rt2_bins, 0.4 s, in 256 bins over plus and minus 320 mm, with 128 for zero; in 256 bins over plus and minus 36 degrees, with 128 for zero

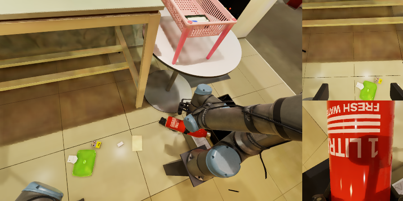R 207 -432 575, -33 12 -93, 70 -64 -33, 72. L 371 439 1053, 48 0 -88, -2 -100 -1, 88. Camera 86 -14 1394, 40 -29 -87, -34 -93 15

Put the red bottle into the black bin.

0 120 98 149 137 112 127 129 128 128 128 128 128 128 0
